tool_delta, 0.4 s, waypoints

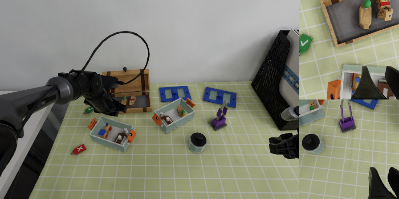R 321 403 212, -5 82 57, 100 0 9, 21. L -153 483 381, 8 95 30, 96 0 -27, 28. Camera 567, -2 74 67, 100 3 0

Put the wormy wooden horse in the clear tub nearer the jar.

R500500500500500500501 L603532547505512487499
